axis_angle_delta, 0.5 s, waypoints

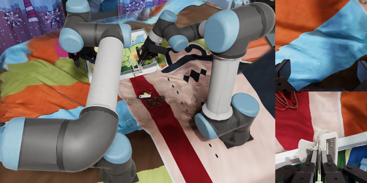R 478 -6 143, 9 43 -90, 10 90 43, 3. L 334 284 325, 1 1 -100, -64 -77 -2, 85. Camera -489 377 1104, 61 -23 -76, -35 -94 0

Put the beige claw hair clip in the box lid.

right position: 9.0 -7.0 -0.1; rotation: -0.79 -0.59 -0.15 13.3; gripper: 0.0
left position: 0.0 0.0 0.0
